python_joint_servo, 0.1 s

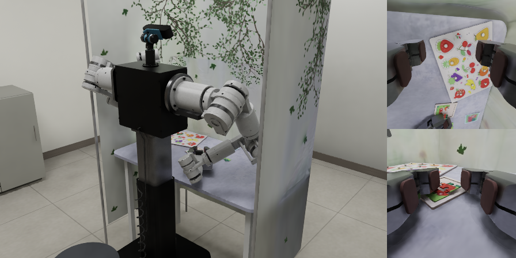R joints -54 93 125 89 126 100 120, 447 73 29, 81 58 -9, 57 -82 -4, 44. L joints 31 108 66 107 -136 135 -49, 442 434 117, 26 0 -97, 96 -3 26, 102. Camera -1083 -1141 869, 72 60 -34, 64 -77 0
right.servo_j([-0.938, 1.625, 2.183, 1.560, 2.203, 1.740, 2.087])
right.gripper.move(0.044)
left.servo_j([0.544, 1.892, 1.148, 1.868, -2.373, 2.365, -0.861])
left.gripper.move(0.102)

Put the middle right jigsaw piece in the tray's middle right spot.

right.servo_j([-0.938, 1.624, 2.184, 1.561, 2.202, 1.739, 2.086])
